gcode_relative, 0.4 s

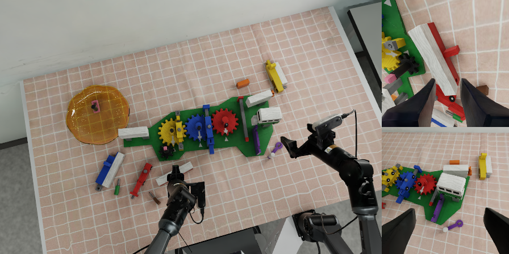R 290 -283 257, 66 20 -72, 18 -98 -10, 92. L 265 129 96, 32 9 -94, -93 23 -29, 33. Camera 167 97 1180, 25 -7 -97, -27 -96 0

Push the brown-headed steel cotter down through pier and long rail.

T1 G91 G1 X-26.4 Y-18.2 Z3.6 A1.5 B-1.9 C-9.8 S91.2
T2 G91 G1 X-26.7 Y37.7 Z-19.7 A6.8 B7.0 C-22.7 S34.1
